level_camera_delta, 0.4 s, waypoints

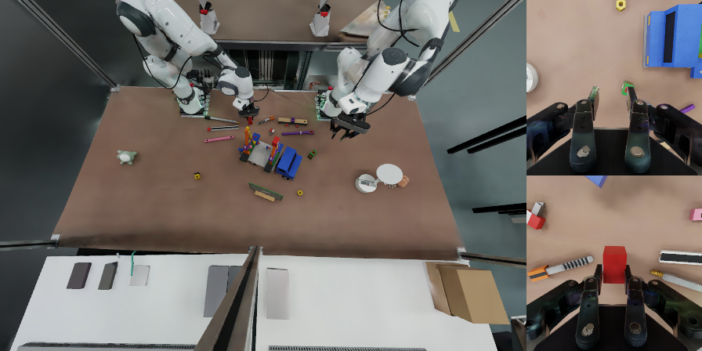R -89 950 725, 3 100 1, -99 3 -14, 28. L 352 687 419, -8 98 -19, -90 0 44, 32. Camera 1053, 0 95 31, 100 0 0

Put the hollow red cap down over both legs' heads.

R493339438485532478472 L500500500
